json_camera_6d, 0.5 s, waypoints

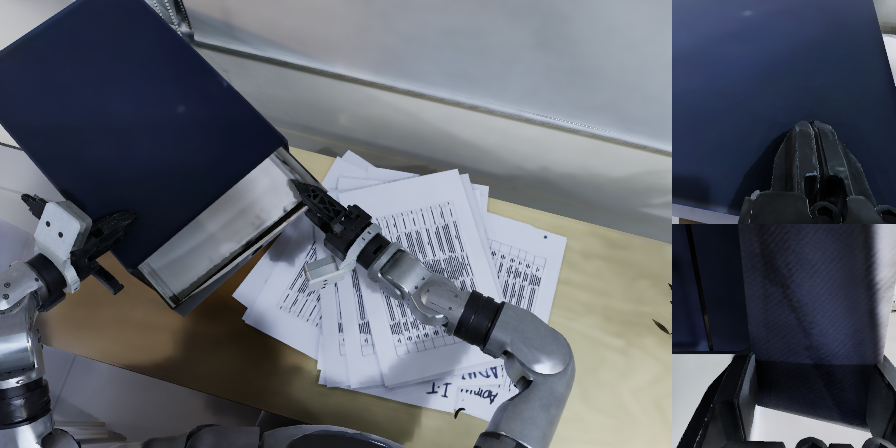R -44 -38 778, -76 -62 20, 1 -31 -95, 47. L -260 -7 729, 57 -53 62, 76 63 -17, 0. Camera 957, 0 -31 -95
{"right": {"position": [-0.044, -0.038, 0.778], "rotation": [-0.653, 0.720, -0.237, 0.007, -0.307, -0.952], "gripper": 0.047}, "left": {"position": [-0.260, -0.007, 0.729], "rotation": [0.299, -0.571, -0.764, 0.762, 0.625, -0.169], "gripper": 0.000}}

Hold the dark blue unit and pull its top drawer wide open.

{"right": {"position": [-0.021, -0.011, 0.771], "rotation": [-0.647, 0.725, -0.239, -0.001, -0.314, -0.949], "gripper": 0.002}, "left": {"position": [-0.261, -0.001, 0.737], "rotation": [0.301, -0.610, -0.733, 0.768, 0.611, -0.193], "gripper": 0.000}}
